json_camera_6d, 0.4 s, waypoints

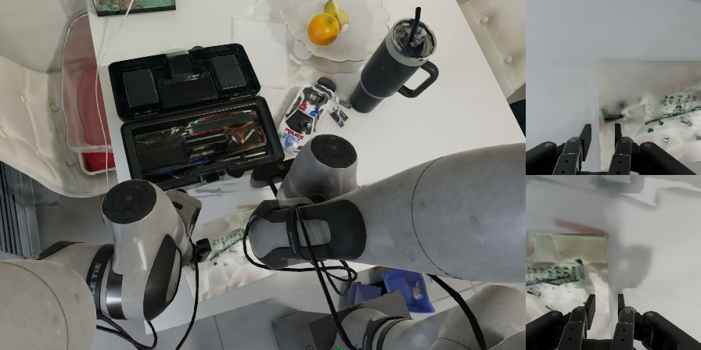R 30 133 855, -21 48 85, 90 -24 35, 30. L -163 193 802, 2 46 89, 93 -33 15, 30. Camera 861, 16 -31 -94
{"right": {"position": [0.030, 0.133, 0.855], "rotation": [-0.372, -0.845, 0.384, 0.905, -0.237, 0.354], "gripper": 0.030}, "left": {"position": [-0.163, 0.193, 0.802], "rotation": [-0.357, -0.828, 0.432, 0.934, -0.327, 0.146], "gripper": 0.030}}

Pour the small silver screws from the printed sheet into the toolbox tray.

{"right": {"position": [0.027, 0.133, 0.857], "rotation": [-0.383, -0.844, 0.375, 0.900, -0.250, 0.358], "gripper": 0.030}, "left": {"position": [-0.165, 0.193, 0.805], "rotation": [-0.346, -0.831, 0.435, 0.938, -0.318, 0.138], "gripper": 0.030}}
